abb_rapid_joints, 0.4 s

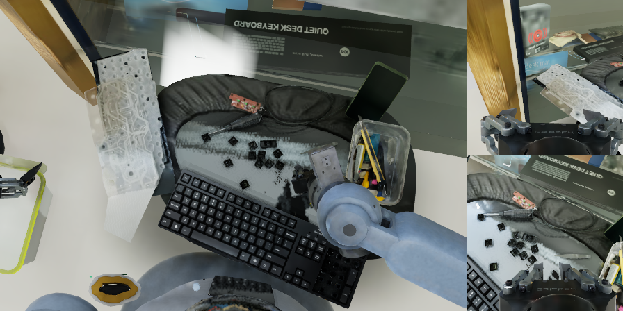R joints -18 38 -41 132 111 -41 72, 361 -90 105, 41 17 -90, 47 -88 4, 25. L joints 99 -70 -88 -114 -11 28 70, 290 452 156, 75 -30 -59, -37 -93 1, 103. Camera 121 12 1233, 20 3 -98, 17 -99 0
T_ROB_R: MoveAbsJ [-17.6,37.6,-41.2,132.1,110.9,-41.2,71.8], vmax, fine, tool0;
T_ROB_R: g_MoveTo 24.8;
T_ROB_L: MoveAbsJ [98.6,-69.6,-88.3,-114.3,-10.6,27.8,69.8], vmax, fine, tool0;
T_ROB_L: g_MoveTo 103.4;

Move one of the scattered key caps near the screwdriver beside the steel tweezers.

T_ROB_R: MoveAbsJ [-7.8,51.3,-49.2,124.1,123.3,-39.9,80.8], vmax, fine, tool0;
T_ROB_R: g_MoveTo 23.7;
